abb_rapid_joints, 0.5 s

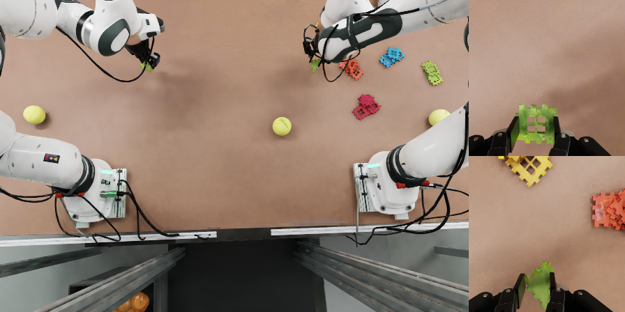R joints 17 13 11 -141 -4 152 63, 418 -301 62, -3 -1 -100, -51 -86 2, 33. L joints -10 9 -15 -145 8 154 -2, 417 328 82, 1 0 -100, -51 -86 -1, 44. Camera -168 23 1052, 22 -1 -97, -3 -100 0
T_ROB_R: MoveAbsJ [17.0,12.9,10.8,-140.7,-4.0,152.3,62.6], vmax, fine, tool0;
T_ROB_R: g_MoveTo 33.3;
T_ROB_L: MoveAbsJ [-10.0,9.0,-15.2,-144.7,8.1,153.8,-1.9], vmax, fine, tool0;
T_ROB_L: g_MoveTo 43.9;

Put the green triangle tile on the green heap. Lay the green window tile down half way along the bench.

T_ROB_R: MoveAbsJ [2.7,2.9,3.3,-154.1,1.3,157.3,34.6], vmax, fine, tool0;
T_ROB_R: g_MoveTo 0.4;
T_ROB_L: MoveAbsJ [-22.0,21.7,-16.9,-127.4,12.7,147.6,-18.1], vmax, fine, tool0;
T_ROB_L: g_MoveTo 3.7;
